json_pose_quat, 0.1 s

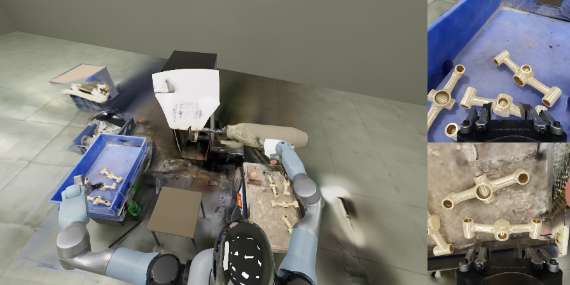R 662 -409 583, -4 -37 -93, 99 -12 1, 45. L 452 862 559, 57 25 -78, 41 -91 1, 45. Camera -49 73 1656, 67 4 -74, 10 -99 3
{"right": {"position": [0.662, -0.409, 0.583], "rotation": [0.128, 0.736, 0.649, -0.141], "gripper": 0.045}, "left": {"position": [0.452, 0.862, 0.559], "rotation": [0.063, -0.922, -0.201, -0.324], "gripper": 0.045}}

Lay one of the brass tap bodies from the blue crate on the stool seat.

{"right": {"gripper": 0.044}, "left": {"position": [0.461, 0.870, 0.539], "rotation": [0.066, -0.923, -0.202, -0.321], "gripper": 0.044}}
